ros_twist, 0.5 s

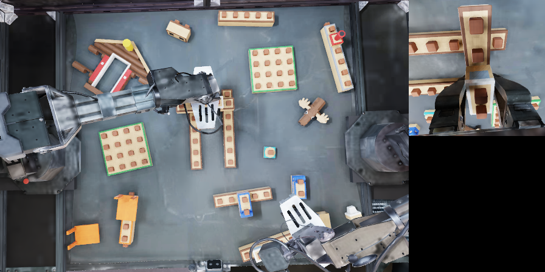R -161 -192 142, 0 0 -100, -86 -50 0, 44. L 130 -1 46, 1 -7 -100, 100 3 1, 31. Camera -8 15 856, 7 1 -100, -3 -100 -1

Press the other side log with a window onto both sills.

right_twist: {linear: {x: 0.000, y: 0.000, z: 0.000}, angular: {x: 0.00, y: 0.00, z: 0.00}}
right_gripper: {position: 0.045}
left_twist: {linear: {x: -0.003, y: 0.004, z: -0.017}, angular: {x: 0.03, y: 0.02, z: 0.00}}
left_gripper: {position: 0.000}
